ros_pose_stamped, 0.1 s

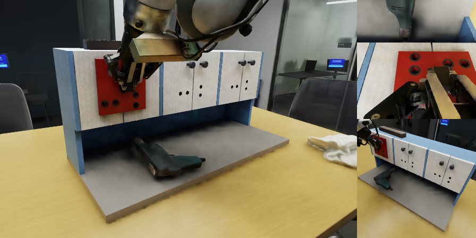R 596 387 254, 54 9 -84, -16 99 0, 21. Camera 43 545 360, 83 -46 -31, -47 -88 3
pose: {position: {x: 0.5959, y: 0.3868, z: 0.2536}, orientation: {x: -0.076, y: 0.956, z: 0.023, w: 0.283}}
gripper: {position: 0.0214}

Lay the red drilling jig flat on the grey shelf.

pose: {position: {x: 0.5888, y: 0.3858, z: 0.2618}, orientation: {x: -0.076, y: 0.956, z: 0.022, w: 0.284}}
gripper: {position: 0.0002}
